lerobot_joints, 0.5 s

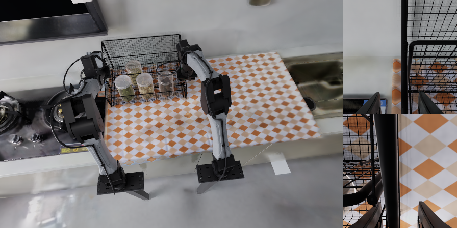R joints 12 130 118 -67 2 11, 480 -133 97, 20 1 -98, 2 -100 0, 35. L joints 8 114 82 -1 5 4, 565 298 153, 84 3 -54, 4 -100 0, 36. Camera -152 -7 891, 48 -3 -88, -11 -99 -2
{"right_j1.pos": 12.1, "right_j2.pos": 129.8, "right_j3.pos": 118.5, "right_j4.pos": -67.2, "right_j5.pos": 2.0, "right_j6.pos": 10.8, "right_grip.pos": 36, "left_j1.pos": 8.4, "left_j2.pos": 113.9, "left_j3.pos": 82.1, "left_j4.pos": -1.2, "left_j5.pos": 5.2, "left_j6.pos": 3.6, "left_grip.pos": 36}

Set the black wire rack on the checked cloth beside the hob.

{"right_j1.pos": 12.1, "right_j2.pos": 129.4, "right_j3.pos": 118.0, "right_j4.pos": -66.4, "right_j5.pos": 1.9, "right_j6.pos": 11.0, "right_grip.pos": 37, "left_j1.pos": 8.4, "left_j2.pos": 113.9, "left_j3.pos": 81.9, "left_j4.pos": -1.2, "left_j5.pos": 5.2, "left_j6.pos": 3.6, "left_grip.pos": 36}
